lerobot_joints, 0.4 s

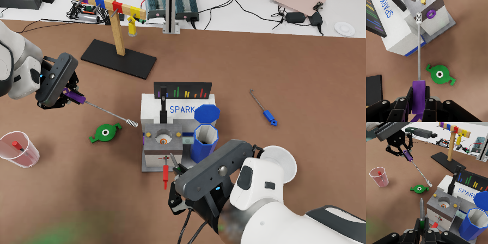R joints 24 -37 52 -152 -4 165 46, 184 -22 339, 60 45 -67, 60 -80 0, 10. L joints 15 -16 -44 -144 -47 144 127, 425 262 232, 15 -41 -90, -84 43 -33, 21. Camera 12 5 848, 49 -5 -87, 1 -100 7
{"right_j1.pos": 23.5, "right_j2.pos": -37.2, "right_j3.pos": 52.4, "right_j4.pos": -151.6, "right_j5.pos": -3.7, "right_j6.pos": 165.1, "right_j7.pos": 46.4, "right_grip.pos": 11, "left_j1.pos": 14.6, "left_j2.pos": -15.9, "left_j3.pos": -43.8, "left_j4.pos": -144.3, "left_j5.pos": -47.1, "left_j6.pos": 143.6, "left_j7.pos": 126.8, "left_grip.pos": 23}

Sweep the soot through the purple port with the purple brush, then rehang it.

{"right_j1.pos": 23.5, "right_j2.pos": -37.2, "right_j3.pos": 52.4, "right_j4.pos": -151.6, "right_j5.pos": -3.7, "right_j6.pos": 165.1, "right_j7.pos": 46.4, "right_grip.pos": 0, "left_j1.pos": 10.3, "left_j2.pos": -13.2, "left_j3.pos": -38.5, "left_j4.pos": -154.8, "left_j5.pos": -70.5, "left_j6.pos": 144.0, "left_j7.pos": 128.6, "left_grip.pos": 0}
